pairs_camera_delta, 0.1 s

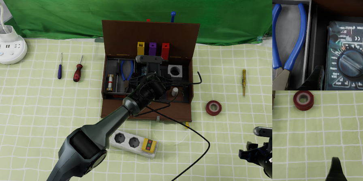R 354 163 861, 4 -17 98, 100 6 -3, 41. L 53 -40 1059, 2 -14 99, 100 4 -2, 82. Camera 1027, 0 -42 -91

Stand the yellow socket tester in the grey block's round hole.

R: rotation rx=+0.0 ry=+0.0 rz=-0.1 grip=-1 | L: position x=+1 y=+4 z=-4 rotation rx=-1.1 ry=+0.0 rz=+0.8 grip=+1
